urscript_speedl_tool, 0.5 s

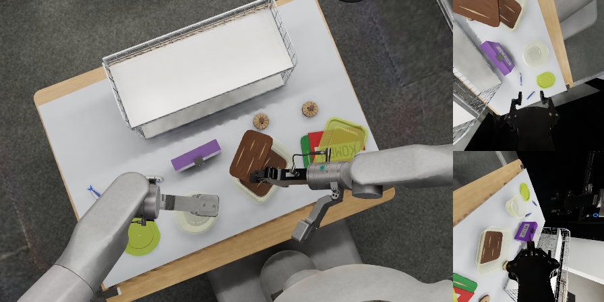R 68 1200 33, -83 56 -1, -55 -81 21, 4. L -159 1186 -15, 0 100 0, -4 0 -100, 50. Camera 1378, 0 100 8, 100 0 0

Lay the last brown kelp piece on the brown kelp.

speedl(in_tool([0.020, -0.065, 0.021, 0.27, -0.17, 0.34]), a=5) # right
rq_move(254) # right
speedl(in_tool([0.000, 0.000, 0.000, 0.00, 0.00, 0.00]), a=5) # left
rq_move(74) # left
